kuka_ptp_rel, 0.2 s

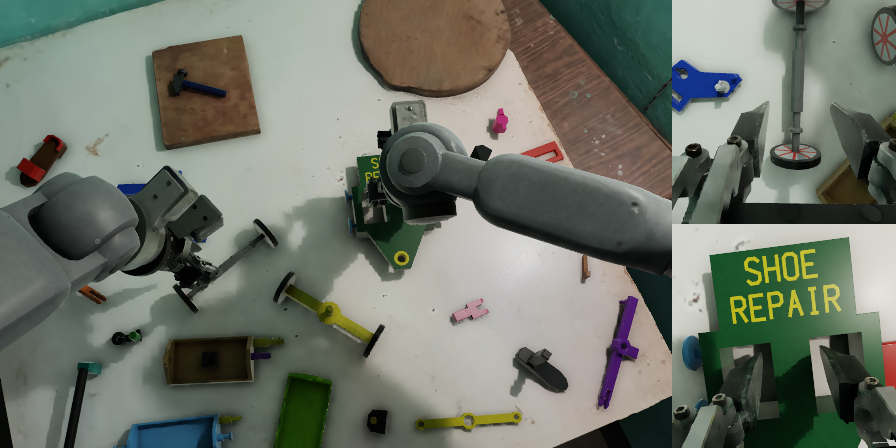R joints 20 80 -69 76 148 -25 67, 547 76 31, 26 5 -96, 17 -98 0, 43. L joints 97 36 -35 -110 -87 28 16, 410 335 94, 19 -18 -97, -70 -72 0, 44. Camera 183 140 922, 33 2 -94, 6 -100 0

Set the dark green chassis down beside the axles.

R: PTP_REL {A1 -0.27, A2 0.22, A3 -0.05, A4 -0.52, A5 -0.04, A6 -0.18, A7 -0.22}
R: GRIP(0.0)
L: GRIP(44.0)
